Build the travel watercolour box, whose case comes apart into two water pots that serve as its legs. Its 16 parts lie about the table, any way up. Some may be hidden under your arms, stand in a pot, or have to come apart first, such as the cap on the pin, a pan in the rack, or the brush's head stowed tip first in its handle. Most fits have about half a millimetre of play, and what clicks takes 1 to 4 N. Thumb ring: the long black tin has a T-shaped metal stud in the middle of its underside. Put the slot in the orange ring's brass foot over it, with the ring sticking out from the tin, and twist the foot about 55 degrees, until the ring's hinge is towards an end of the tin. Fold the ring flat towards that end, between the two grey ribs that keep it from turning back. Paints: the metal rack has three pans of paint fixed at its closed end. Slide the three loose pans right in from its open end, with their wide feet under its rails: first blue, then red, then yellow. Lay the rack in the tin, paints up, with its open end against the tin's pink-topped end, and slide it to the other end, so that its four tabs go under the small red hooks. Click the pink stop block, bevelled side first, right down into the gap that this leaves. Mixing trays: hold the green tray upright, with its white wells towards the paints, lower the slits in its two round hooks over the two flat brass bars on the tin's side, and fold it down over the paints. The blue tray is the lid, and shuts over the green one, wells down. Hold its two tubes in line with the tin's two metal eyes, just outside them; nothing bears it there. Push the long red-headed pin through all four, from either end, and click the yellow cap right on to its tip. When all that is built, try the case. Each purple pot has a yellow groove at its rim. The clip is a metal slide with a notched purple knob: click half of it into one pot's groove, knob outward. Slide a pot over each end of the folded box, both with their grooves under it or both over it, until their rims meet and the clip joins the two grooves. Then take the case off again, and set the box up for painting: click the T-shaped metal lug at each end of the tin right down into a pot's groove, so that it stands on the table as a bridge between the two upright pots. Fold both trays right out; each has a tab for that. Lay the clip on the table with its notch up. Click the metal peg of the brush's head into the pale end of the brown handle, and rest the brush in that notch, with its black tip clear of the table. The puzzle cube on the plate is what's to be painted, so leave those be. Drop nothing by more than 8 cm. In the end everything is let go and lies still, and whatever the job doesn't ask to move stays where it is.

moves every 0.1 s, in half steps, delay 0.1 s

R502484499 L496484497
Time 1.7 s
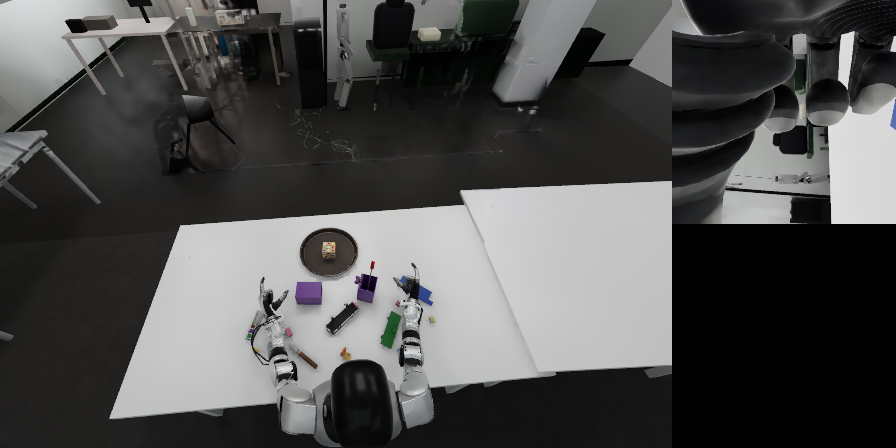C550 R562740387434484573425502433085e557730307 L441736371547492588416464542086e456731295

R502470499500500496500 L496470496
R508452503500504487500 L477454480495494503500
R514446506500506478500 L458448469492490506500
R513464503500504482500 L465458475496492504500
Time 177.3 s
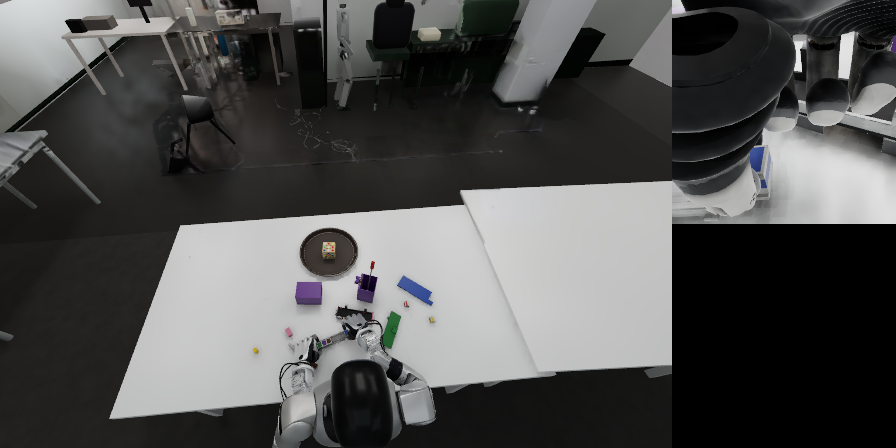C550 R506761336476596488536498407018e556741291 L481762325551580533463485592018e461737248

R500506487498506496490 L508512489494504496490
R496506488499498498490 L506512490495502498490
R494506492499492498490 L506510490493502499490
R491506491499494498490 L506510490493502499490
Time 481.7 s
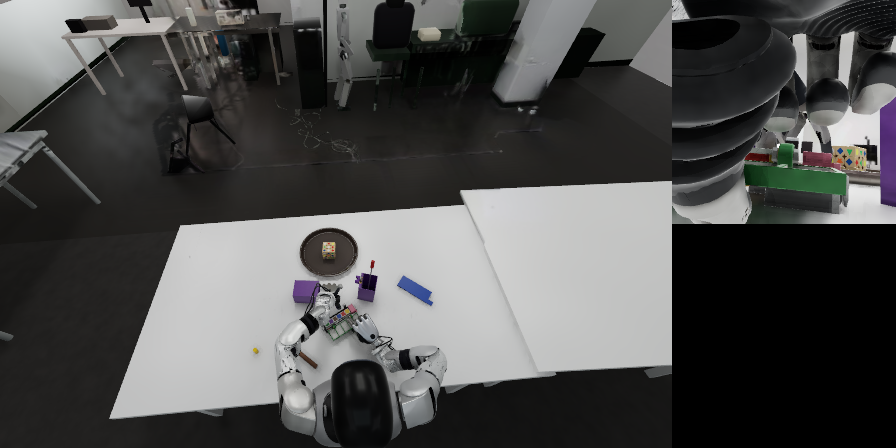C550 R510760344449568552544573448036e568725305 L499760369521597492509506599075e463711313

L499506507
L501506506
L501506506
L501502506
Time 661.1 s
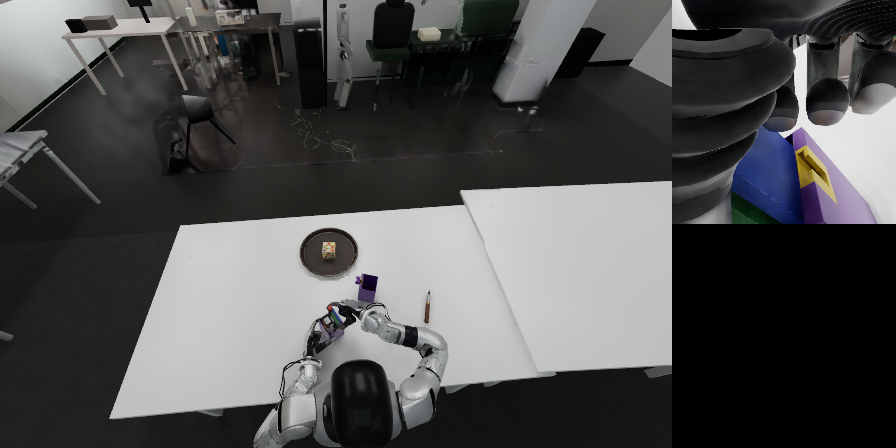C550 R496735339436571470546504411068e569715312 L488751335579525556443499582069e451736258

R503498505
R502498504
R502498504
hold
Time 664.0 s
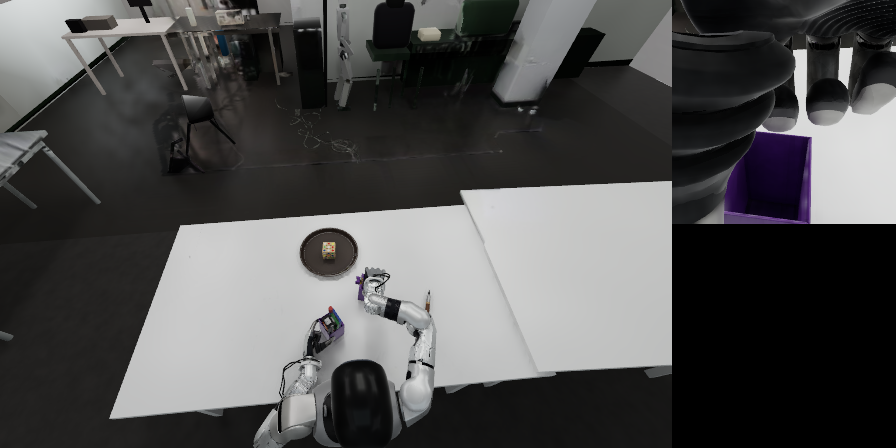C550 R526733372491600498483496402081e555694322 L488751335579525556443499582069e451736258

R516506519505508488500
R512508514505504491500
R511508513505502493500
R510510511503502492500
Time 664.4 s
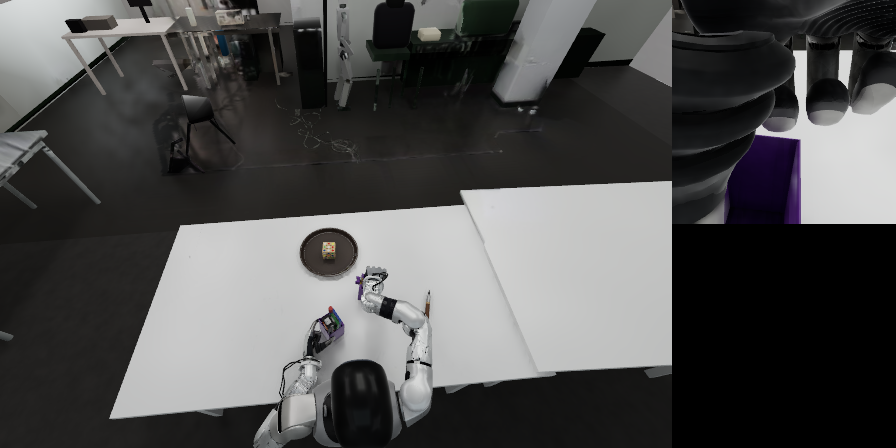C550 R528735374495600499478498402081e552695322 L488751335579525556443499582069e451736258

R508510512503504492500
R507508510504504494500
R508504507504502494500
R507498505504500496500
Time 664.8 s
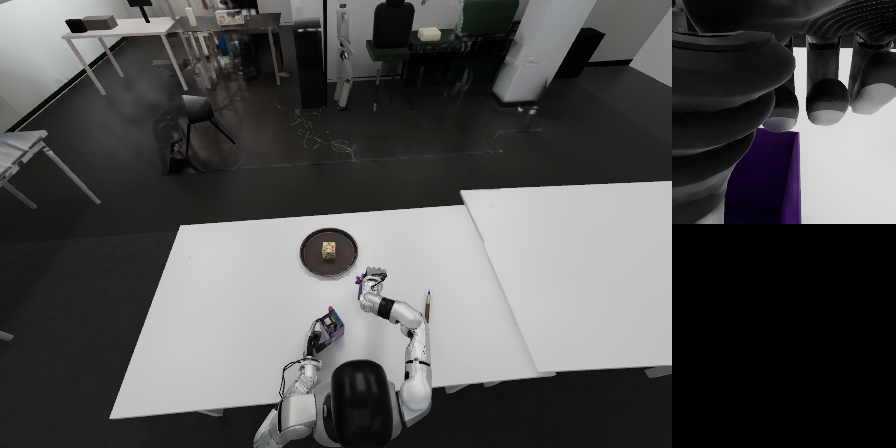C550 R529738375497600499477498403081e551697323 L488751335579525556443499582069e451736258

R505496506504500496500
R505496506
R504494504
R503494505
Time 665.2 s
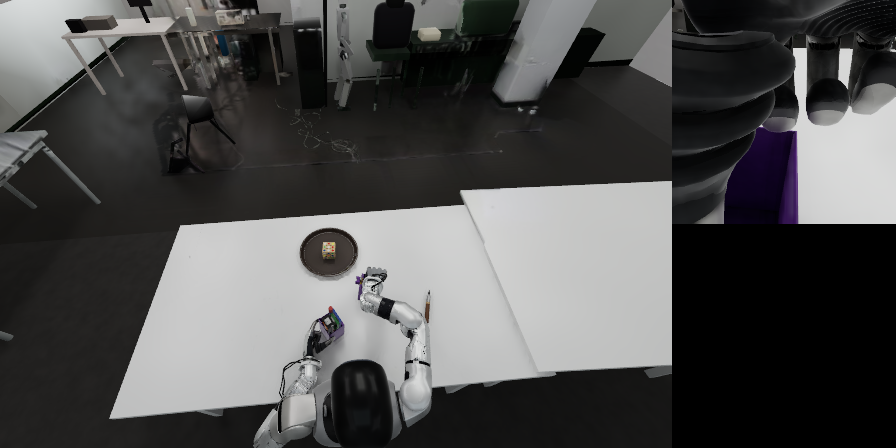C550 R529738375498600499476499403081e551697323 L488751335579525556443499582069e451736258

R502496504
R502496504
R501496502
hold
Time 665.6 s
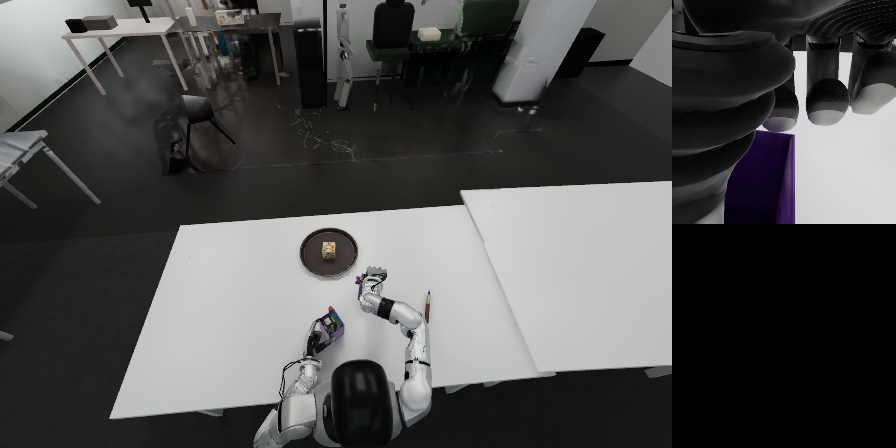C550 R529738375499600500476500403081e551697323 L488751335579525556443499582069e451736258

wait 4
R500510500
R500520500
R501528502
R501528502
R500526500
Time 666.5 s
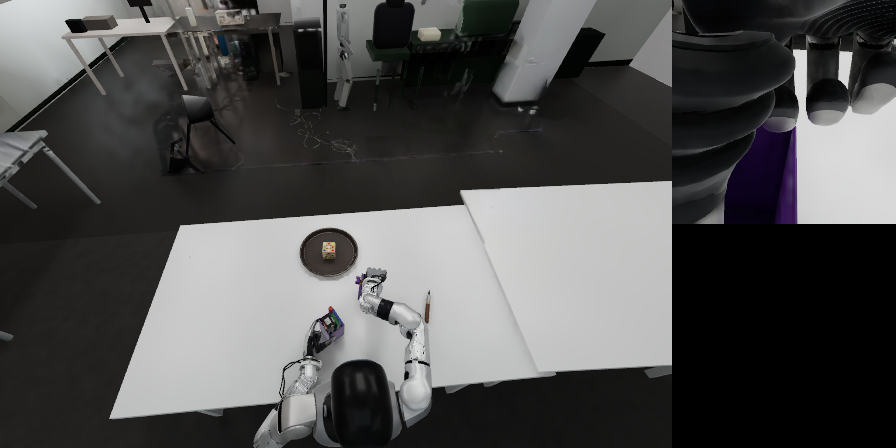C550 R530740376500600501477501403081e550699322 L488751335579525556443499582069e451736258

R500524500
R498516501
R498508501
R500506500498500501460
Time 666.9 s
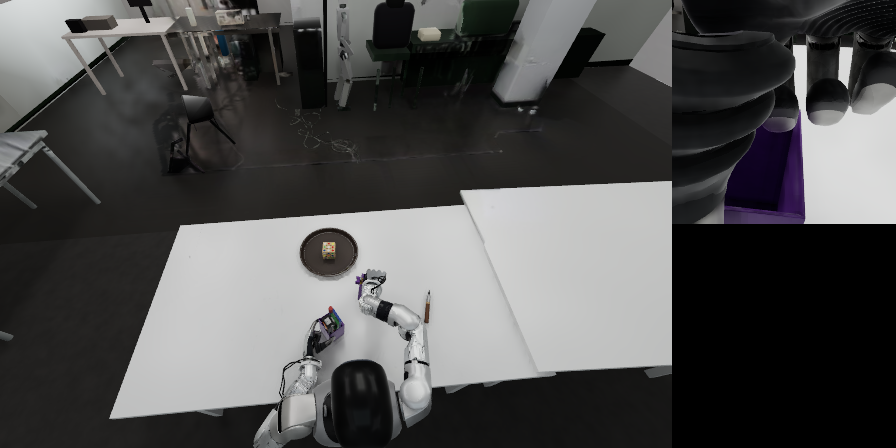C550 R529743376500600501477501403081e550701322 L488751335579525556443499582069e451736258

R501506497498500501460
R501506497498500501460
R501506497500500500460
R502506499500500500460
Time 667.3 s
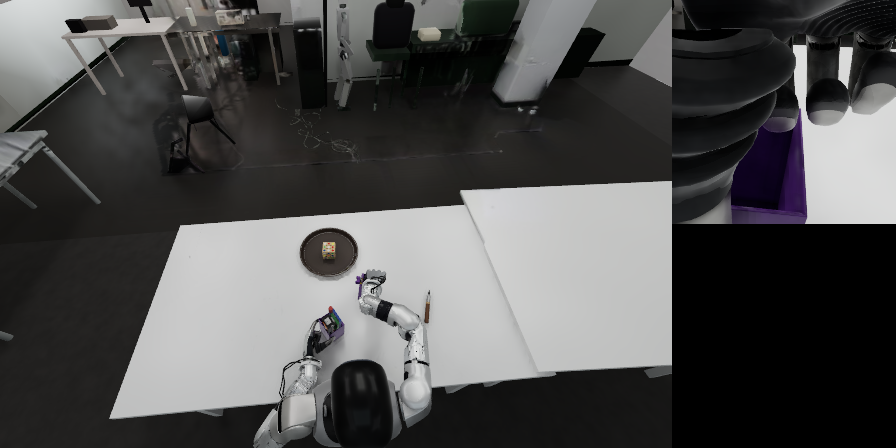C550 R529743376499600501477501403068e550701322 L488751335579525556443499582069e451736258

R502498499
R501490497
R501484497
R499476498
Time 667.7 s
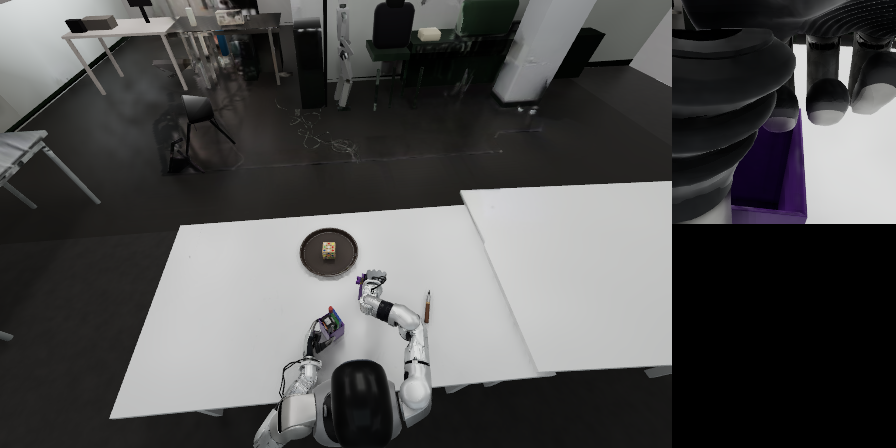C550 R530743376499600501476500403068e550701322 L488751335579525556443499582069e451736258

R498480501
R498488501
R498492501
R498492501
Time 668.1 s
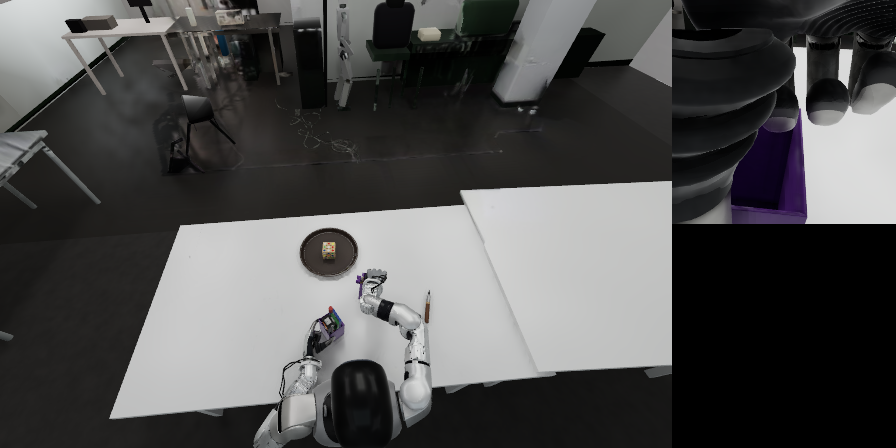C550 R530741375500600501477500403068e551700322 L488751335579525556443499582069e451736258

R498492501
R498492501
R498494501
hold
hold
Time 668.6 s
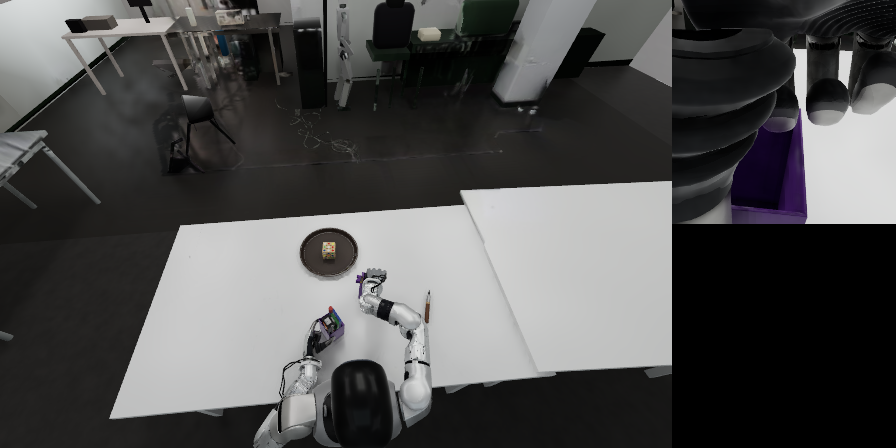C550 R530740376500600501477501403068e551699322 L488751335579525556443499582069e451736258

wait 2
R516496501500492500490
R534492501500484500490
R553484503500472500490
R556482501500462500490
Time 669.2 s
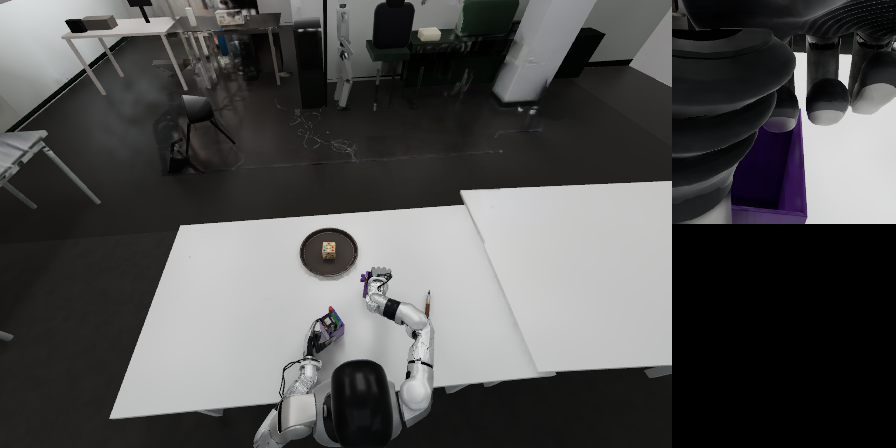C550 R535739376499600501480501402068e556697321 L488751335579525556443499582069e451736258

R536488500502470499490
R531488500502468499490
R546486502500464500490
R550488502501472497490
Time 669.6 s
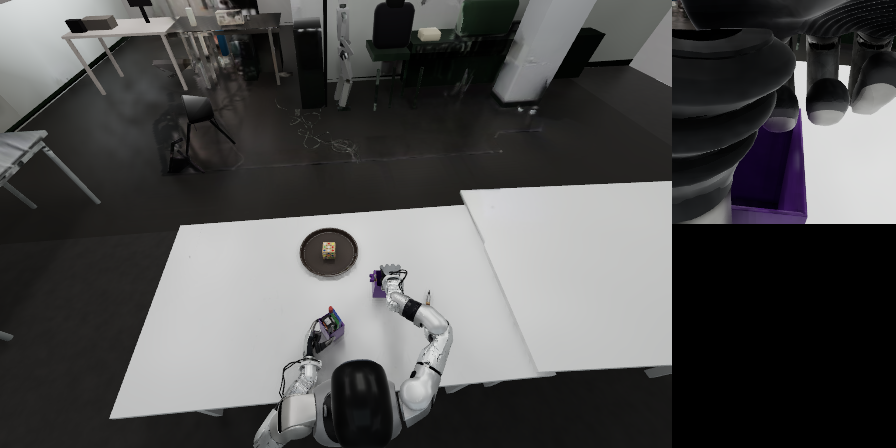C550 R545735377499600502498502400068e568694317 L488751335579525556443499582069e451736258

R547496499499466498490
R558498500499464498490
R555498502500472500490
R544508503500472500490
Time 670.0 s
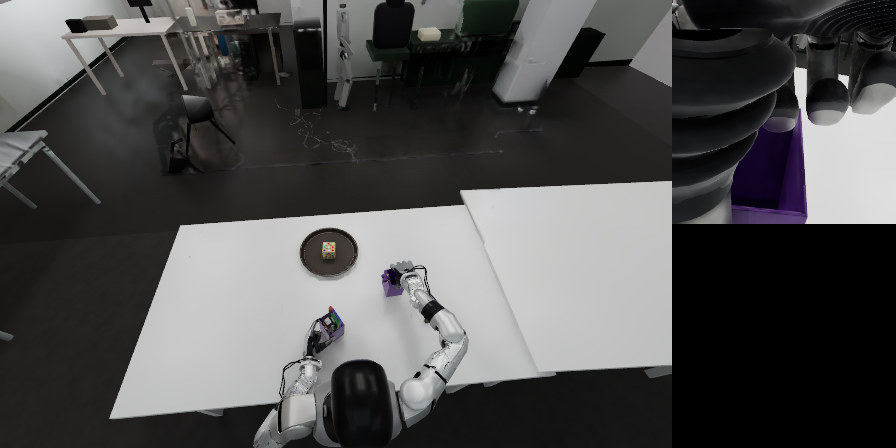C550 R556733377499600502516502401068e576692312 L488751335579525556443499582069e451736258

R541518502501474502490
R546518502501480502490
R534522501500486500490
R521526501500492500490
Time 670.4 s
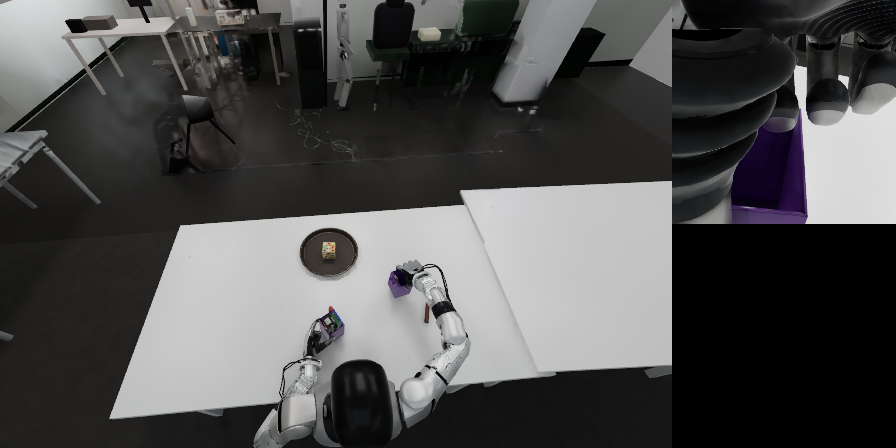C550 R562735378499600502530503405068e577694311 L488751335579525556443499582069e451736258

R515530499
R513522498500498500490
R509520500
R504520500
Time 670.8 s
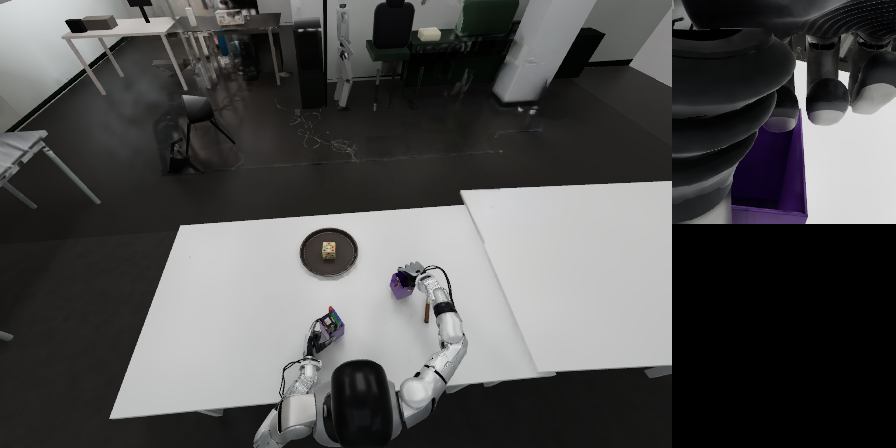C550 R564739378499600503534503406068e576696311 L488751335579525556443499582069e451736258

R504522498
R505522497
R504522498
R504516500
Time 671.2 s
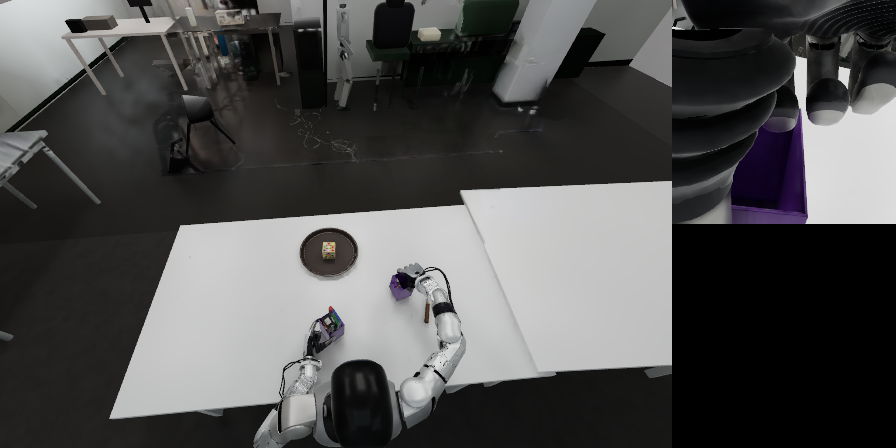C550 R564741378499600503535503406068e575697312 L488751335579525556443499582069e451736258

R504510500
R505508497
R505508497499502503520
R505508497498502501520
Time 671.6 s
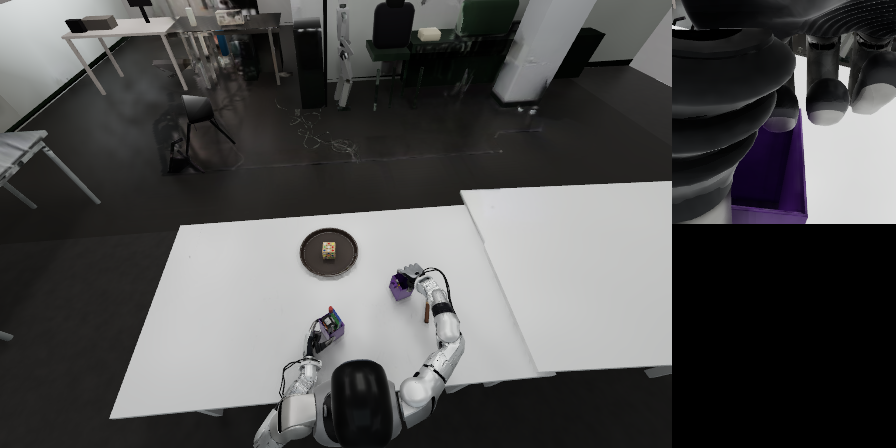C550 R564743378499600503534503406068e575698312 L488751335579525556443499582069e451736258

R504504498498502501513
hold
hold
hold
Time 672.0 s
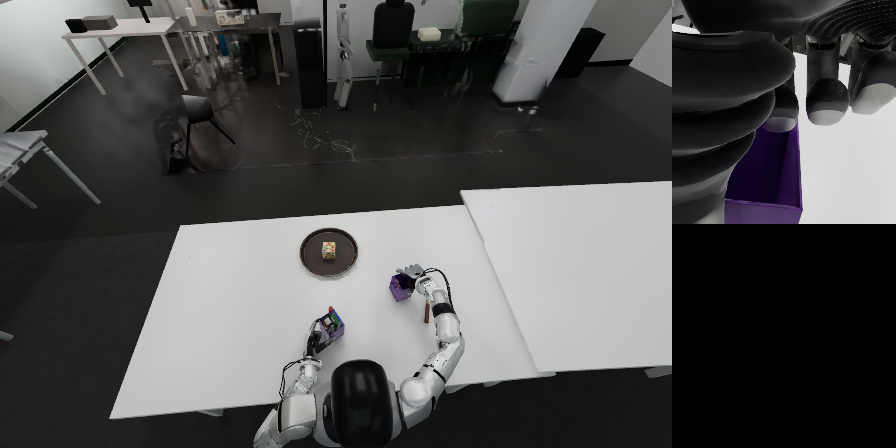C550 R565743378499600502534502406081e575698312 L488751335579525556443499582069e451736258

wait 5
R500484500
R500468500
R498454501
R496450502
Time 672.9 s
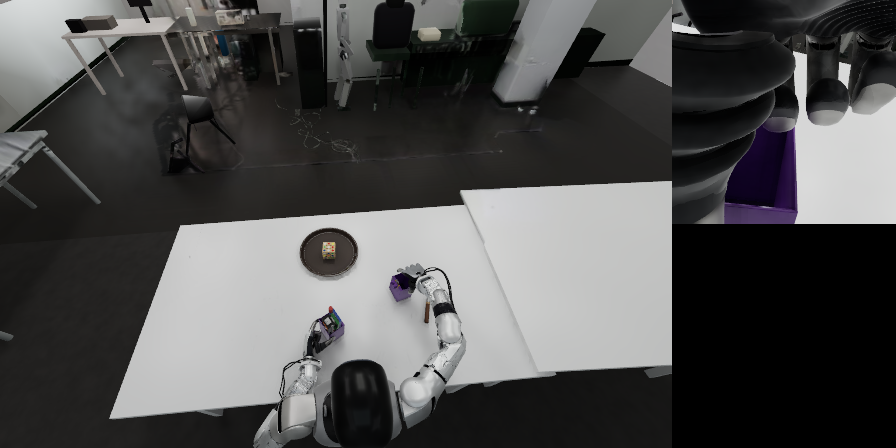C550 R565741377499600501533501406081e576697311 L488751335579525556443499582069e451736258

R491446500505500488500
R487442497508500480500
R483448493513498467500
R482460491514498460500
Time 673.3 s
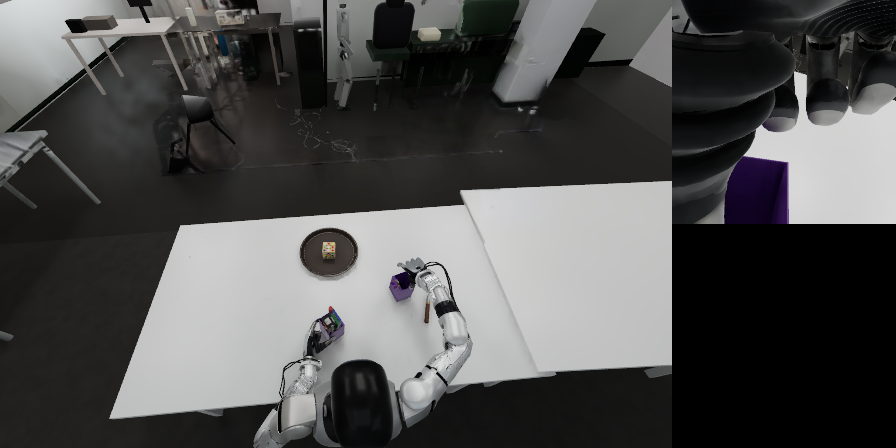C550 R564730377505600505533503406081e578692310 L488751335579525556443499582069e451736258

R479472493514500455500
R478480495516500456500
R479488495518500455496
R479492495518500455500
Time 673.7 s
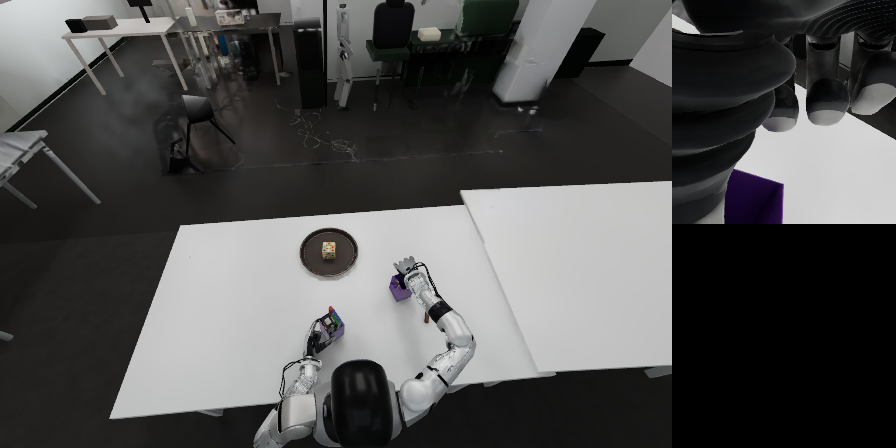C550 R560726376529595512534501406081e578688309 L488751335579525556443499582069e451736258

R479496497518500455500
R481498498521500456500
R481502498521500456500
R481502498521500456500
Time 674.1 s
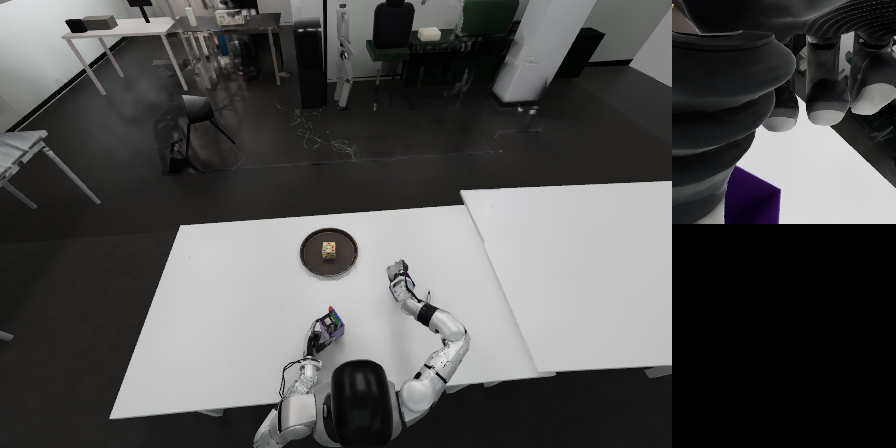C550 R556728374552583519534499406081e574689312 L488751335579525556443499582069e451736258

R481506498521498456500
R484508499523498457500e468526525
R485514501523498457500e463530525
R485518501523498457500
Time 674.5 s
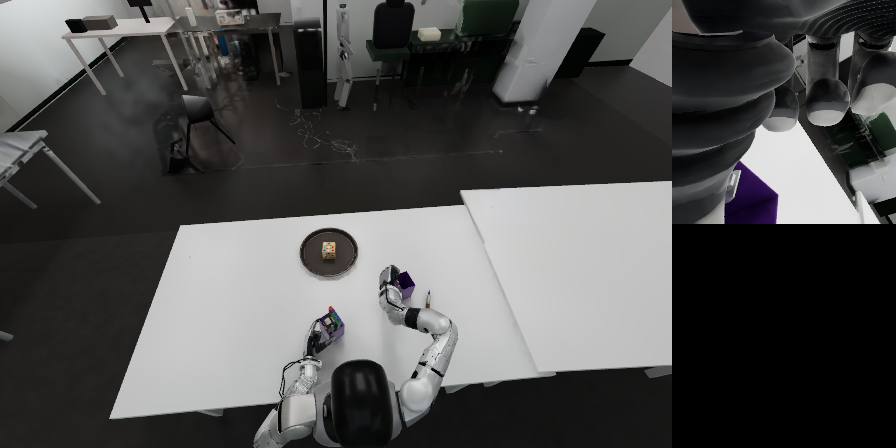C550 R552732373571566526535499406081e568692317 L488751335579525556443499582069e451736258

R489520501523500455500
R493526499521500456500
R496532502521500456500
R499534503521500456500
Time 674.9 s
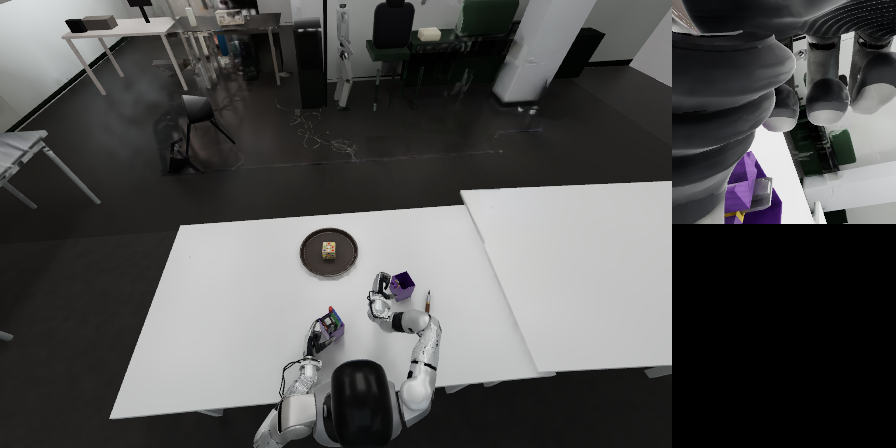C550 R548738372584543532535500406081e559699320 L488751335579525556443499582069e451736258

R501538506521500456500
R505538506521500456500
R508520507516500470500
R512512510514498475500
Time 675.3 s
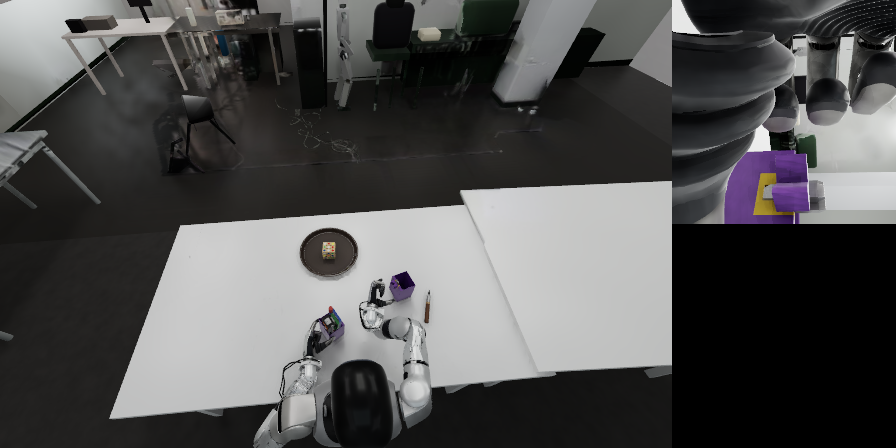C550 R547747371592520534535499406081e551710320 L488751335579525556443499582069e451736258

R509516509512498479500
R504522509509496478500
R505512511510498479500
R506502508508498485500
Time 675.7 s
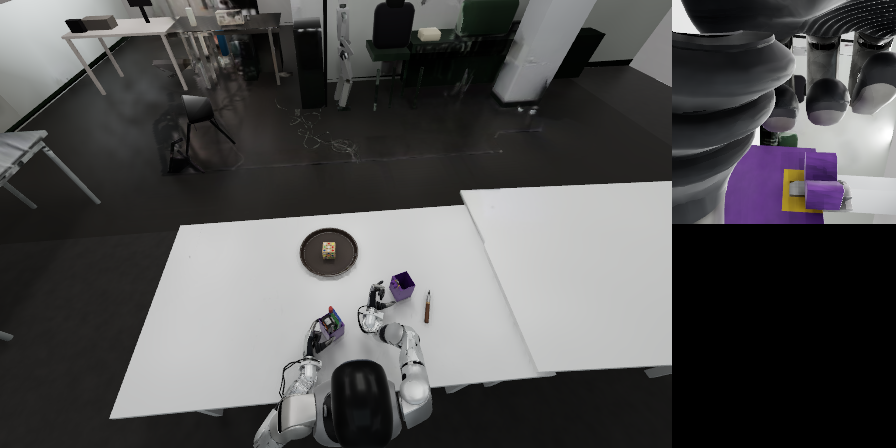C550 R549752372593509534535500406081e548718317 L488751335579525556443499582069e451736258

R511500508506498490500e504520489
R511502508505498491500e508518489
R507502510505496491500
R506498513505496491500
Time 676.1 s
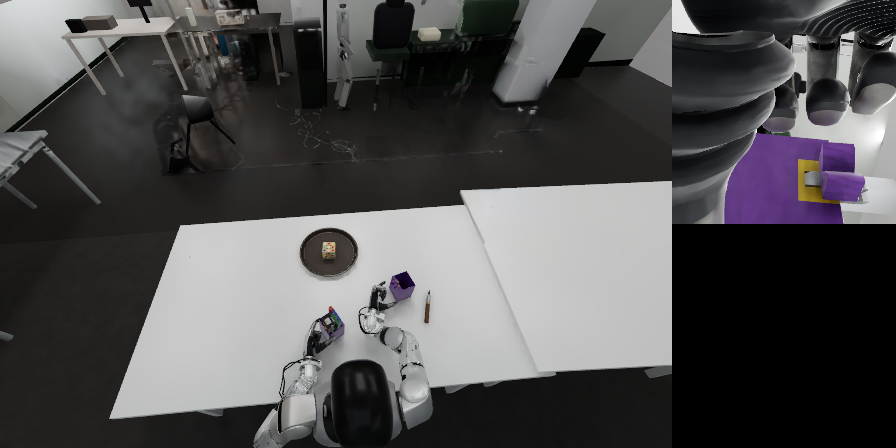C550 R551754372594504533533501406081e547722315 L488751335579525556443499582069e451736258

R507500510505496491500
R504498507504496494500
R502496504502496495500
R499496503
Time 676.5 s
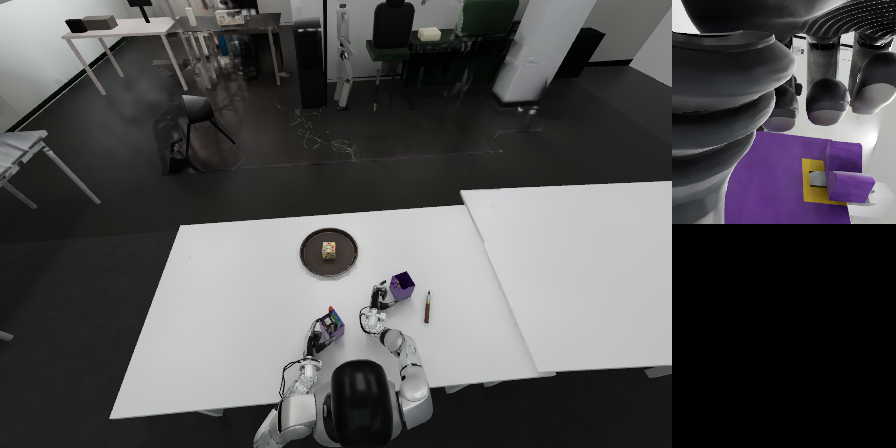C550 R552754373594501534534501406081e547725313 L488751335579525556443499582069e451736258

R497496504
R496494504
R496494504
R497494504
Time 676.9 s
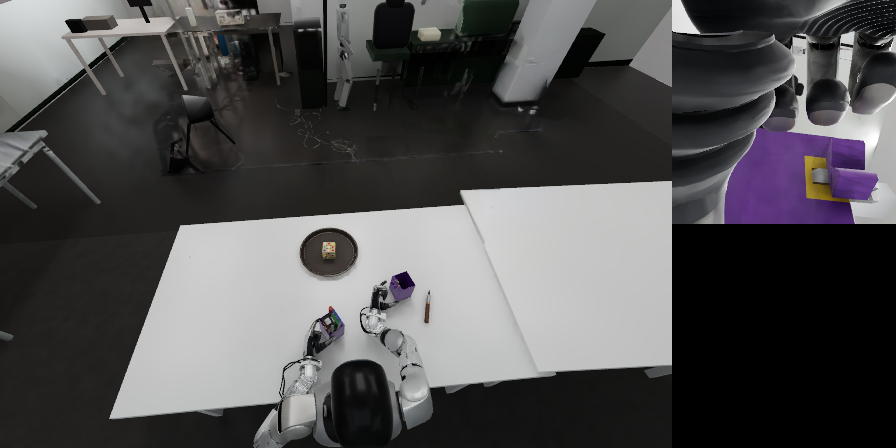C550 R552755373594501535535501406080e547725313 L488751335579525555443499582069e451736258

R497496504
R499496503
hold
hold
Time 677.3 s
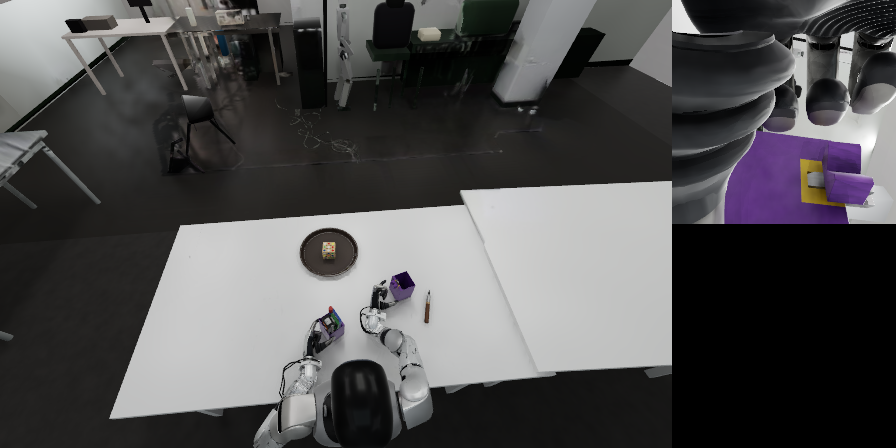C550 R552754374594500535535501406080e547724313 L488751335579525555443499582069e451736258

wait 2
R508500503
R516500505
R521500507
R526504507
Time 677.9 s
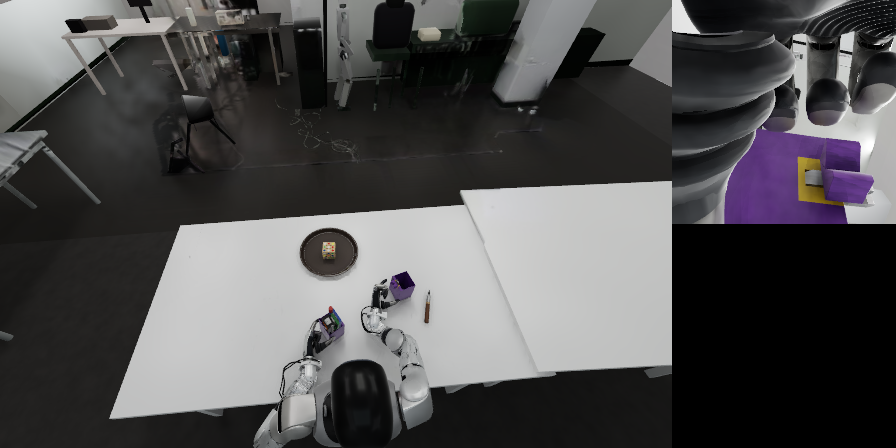C550 R553753375593499537537501407080e548724313 L488751335579525555443499582069e451736258

R527506505
R526506503
R518506500
R513506498
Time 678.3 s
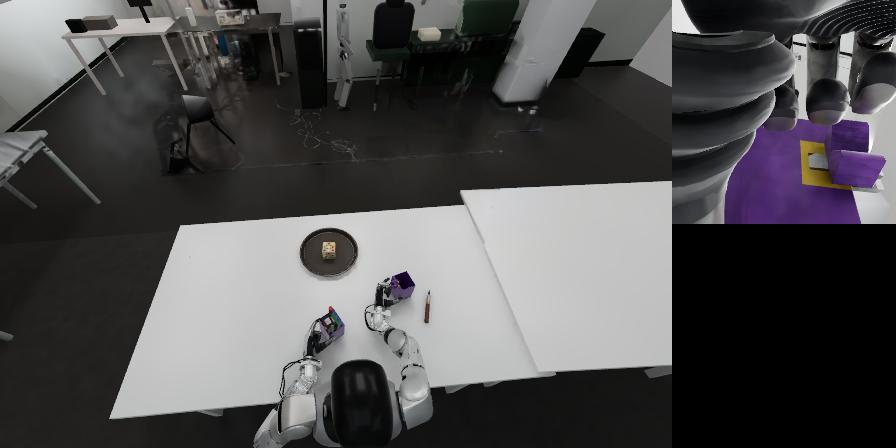C550 R556753376593499537537501407080e549725313 L488751335579525555443499582069e451736258

R510506497499504503460
R509506496499504503460
R507506496499504503460
R506506495499504503460
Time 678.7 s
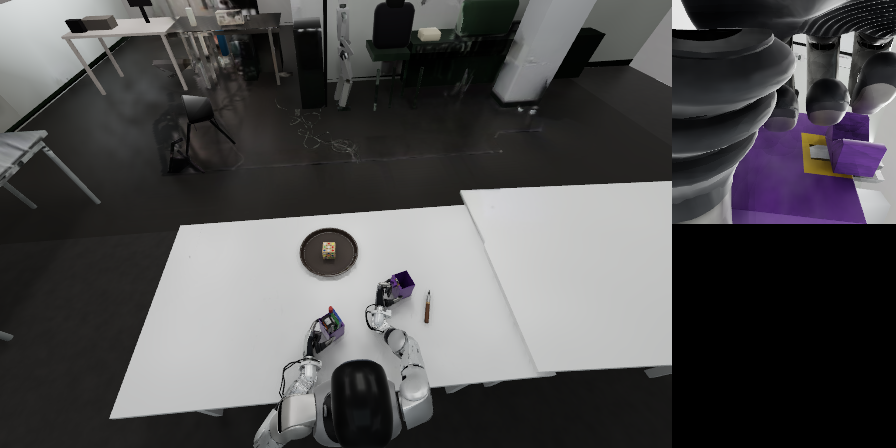C550 R557753376593499537537501407068e549725313 L488751335579525555443499582069e451736258

R506506495498504501460
R504498496
R504488496
R498480496
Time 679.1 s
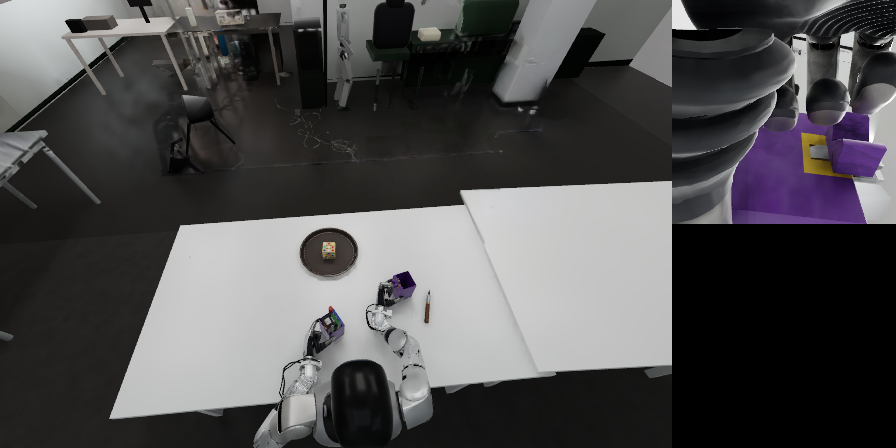C550 R558753376594500535535501406068e550724313 L488751335579525555443499582069e451736258

R491474500
R487480504502494499490
R489486505
R492490506
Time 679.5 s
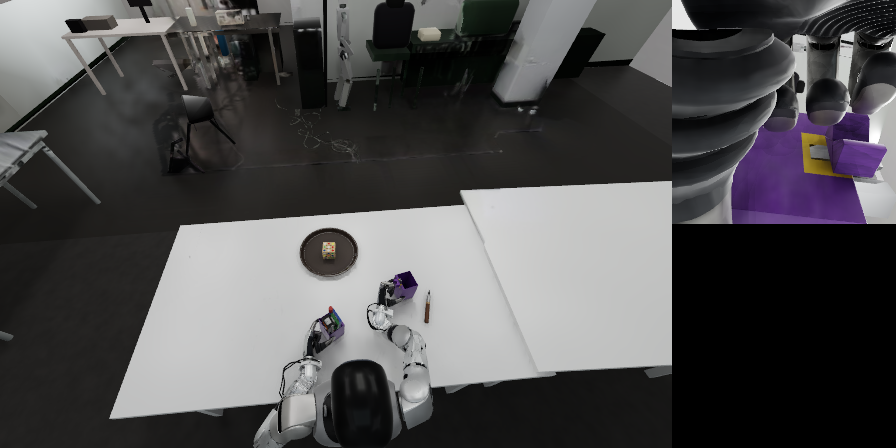C550 R559751375594501534534499406068e553720316 L488751335579525555443499582069e451736258

R492490506504496498490
R492488506504496498490
R492488506504496498490
R494490505
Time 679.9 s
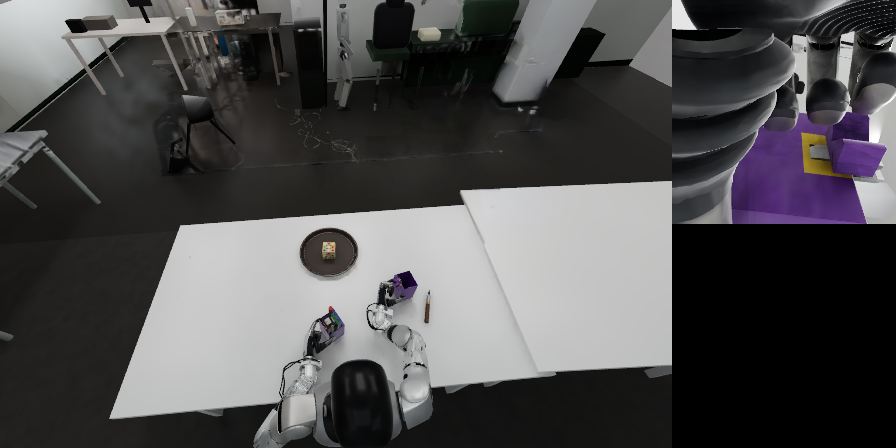C550 R558751375594501534534500406068e552720316 L488751335579525555443499582069e451736258

R497494504
hold
hold
hold
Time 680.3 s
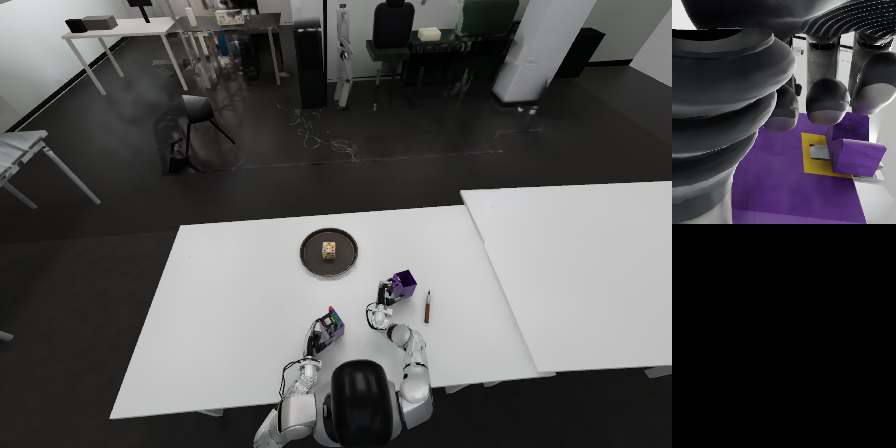C550 R558750376594500535535500406068e553719316 L488751335579525555443499582069e451736258

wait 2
R500482500
R499464498
R495458494495500507490
R488464488491498513490
R478464482485498523490
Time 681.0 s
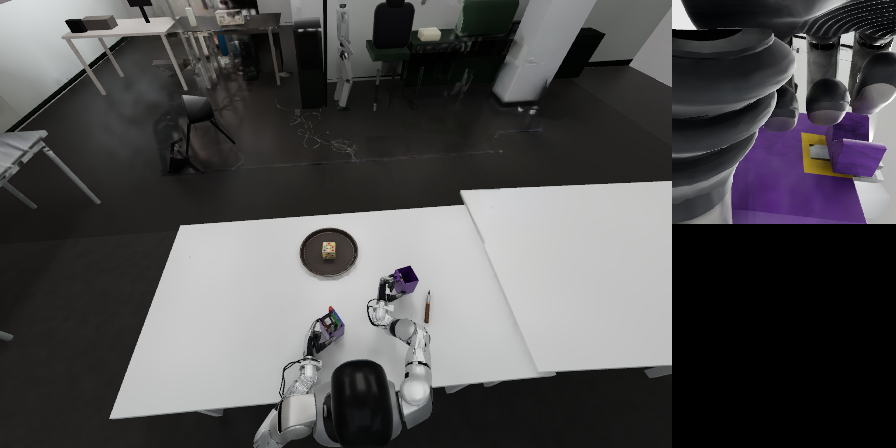C550 R558742376594502535535502406068e556712319 L488751335579525555443499582069e451736258

R470462479480496532490
R463464476477496540490
R463468474475498544490
R461470475475498544490
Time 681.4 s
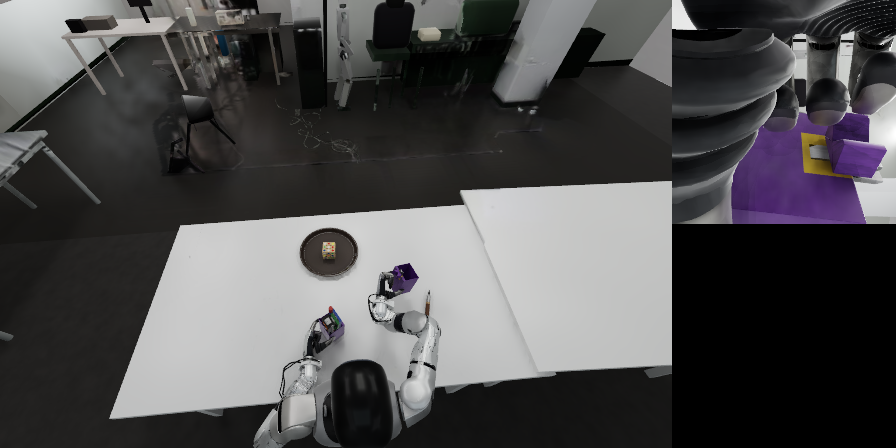C550 R554733374591521536537500407068e561699320 L488751335579525555443499582069e451736258

R462468477475498544490
R462470477475498544490
R460470477476496546490
R458470478476496546490
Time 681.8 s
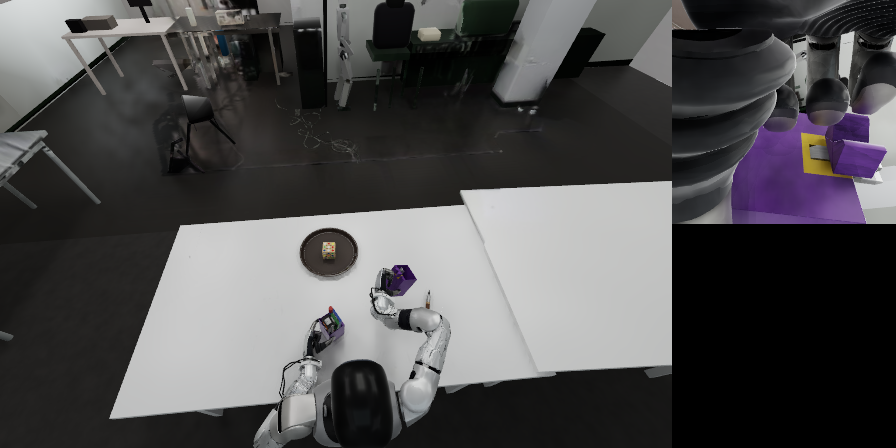C550 R550727370583547530537496407068e565691318 L488751335579525555443499582069e451736258

R458470478477496545490
R459470480477496545490
R459470480478496546490
R459468480478496546490
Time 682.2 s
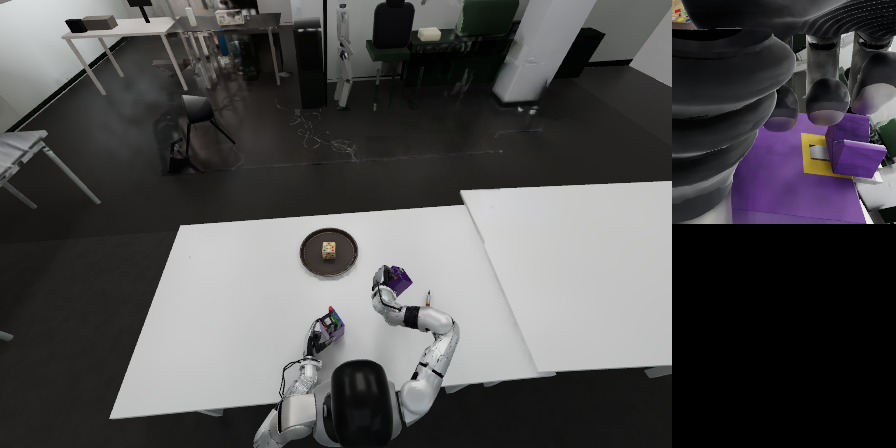C550 R545722367568569523538493408068e569686315 L488751335579525555443499582069e451736258

R456466479480494546490
R456466479480494546490
R456468479480494546490
R459468480480494546490
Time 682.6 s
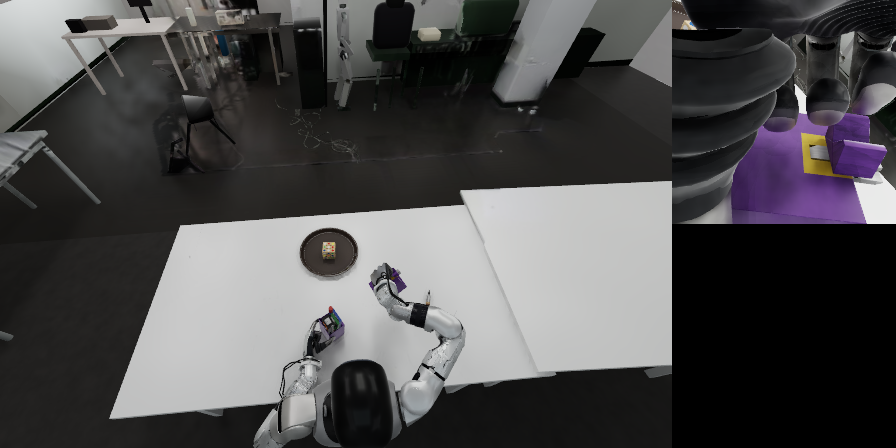C550 R540717363549586513541491409068e571683313 L488751335579525555443499582069e451736258

R460466482480496546490
R462468481480496546490
R462472481480496546490e508512498
R463474480480496546490e508516498
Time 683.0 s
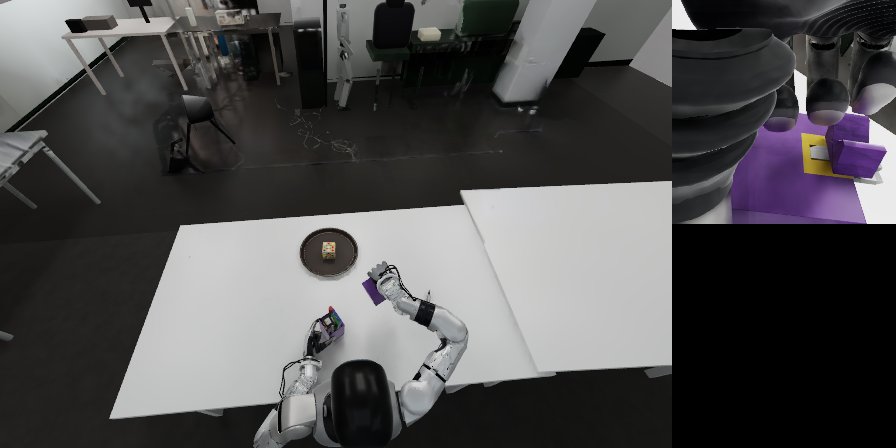C550 R534712360526597502544490411068e573683312 L488751335579525555443499582069e451736258

R463470480480496546490
R461468479481496547490
R463472478480496546490
R463472478480496546490
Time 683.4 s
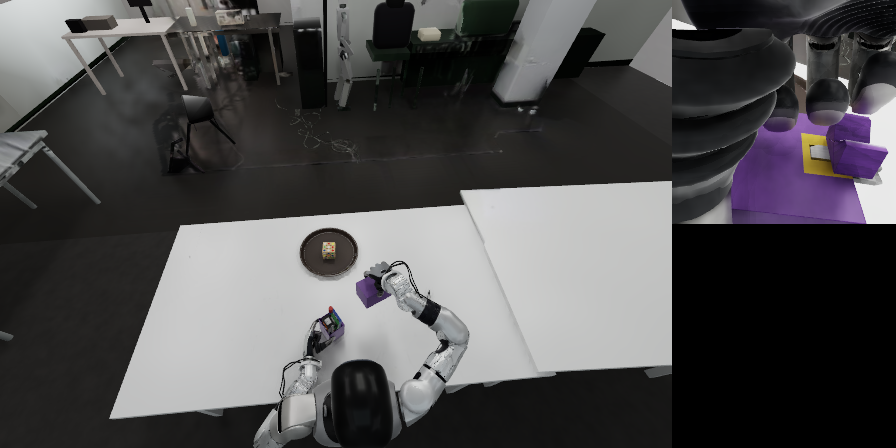C550 R529709357502599490547490412068e574685312 L488751335579525555443499582069e451736258

R465472479481496547490
R465474479481496547490
R465472479481498547490
R465472479480498546490
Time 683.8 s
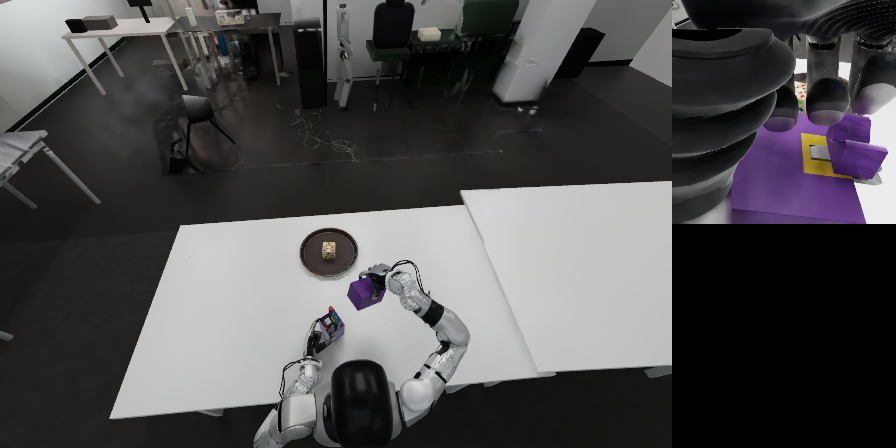C550 R524706354477595478549491413068e575687311 L488751335579525555443499582069e451736258

R465474479480496546490
R465474479481496547490
R464474478481496547490
R464474478481496547490
